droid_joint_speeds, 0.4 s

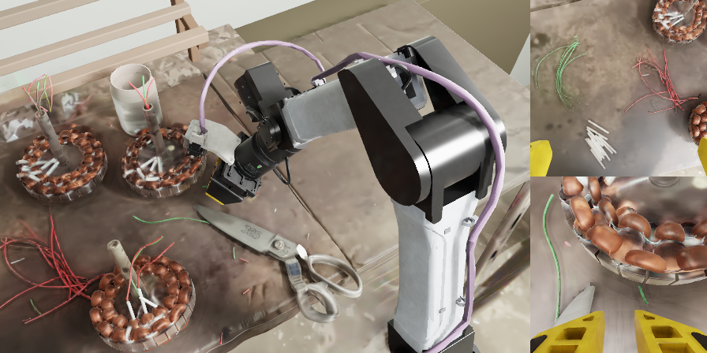R joints 11 109 59 -14 -30 -41, 386 -96 28, 29 56 -77, 86 -51 -5, 19. L joints 12 77 98 -83 7 12, 276 291 307, 48 -2 -88, -2 -100 1, 94. Camera -125 2 702, 58 -21 -78, -33 -94 1

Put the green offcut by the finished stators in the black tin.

[0.00, 0.07, 0.04, 0.08, 0.00, 0.00, 0.79, 0.00, 0.00, 0.00, 0.00, 0.00, 0.00, 0.00]
